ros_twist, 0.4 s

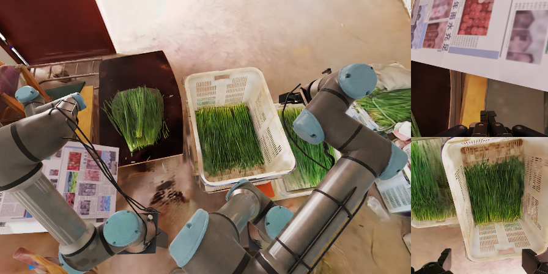R 377 -326 606, 47 3 -88, -1 100 3, 88. L 503 704 193, 1 0 -100, -28 96 0, 4. Camera -97 8 1248, 47 -3 -88, -2 -100 2

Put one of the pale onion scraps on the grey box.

right_twist: {linear: {x: 0.000, y: 0.000, z: 0.000}, angular: {x: 0.00, y: 0.00, z: 0.00}}
right_gripper: {position: 0.088}
left_twist: {linear: {x: -0.007, y: 0.054, z: -0.085}, angular: {x: 0.00, y: 0.01, z: -0.03}}
left_gripper: {position: 0.002}
